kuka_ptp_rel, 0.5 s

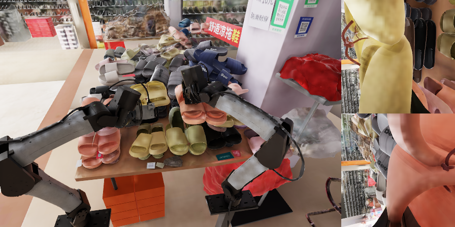R joints 39 73 85 -39 38 102, 338 -168 332, 94 -3 -35, -35 -8 -93, 10. L joints -61 72 79 -41 -44 57, 265 71 294, 90 -19 -40, -41 -6 -91, 16. Camera -367 6 711, 80 -11 -58, -14 -99 0

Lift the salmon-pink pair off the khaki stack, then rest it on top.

R: GRIP(0.0)
L: PTP_REL {A1 -0.52, A2 -3.76, A3 -19.33, A4 15.69, A5 -0.73, A6 -0.46}
L: GRIP(0.0)
